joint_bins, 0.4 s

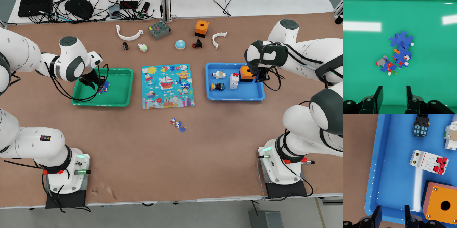R joints -36 -25 52 -157 30 137 -107, 370 -449 154, 0 0 -100, 99 14 0, 36. L joints -3 0 -14 -154 1 154 -15, 396 410 89, 0 0 -100, -7 -100 0, 36. Camera -233 9 1076, 41 0 -91, -4 -100 -1

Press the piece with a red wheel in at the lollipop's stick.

128 128 128 128 128 128 128 103 128 128 128 128 128 128 128 102
